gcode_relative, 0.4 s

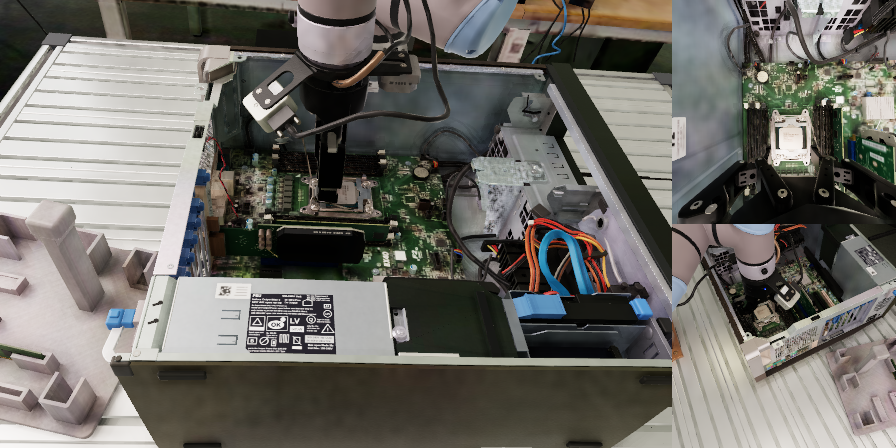R 326 -73 52, 0 1 -100, 100 0 0, 66. Camera 810 -105 492, -67 7 -73, 2 100 8

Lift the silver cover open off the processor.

G91 G1 X0.3 Y-0.1 Z-5.0 A0.0 B0.0 C0.0 S64.8
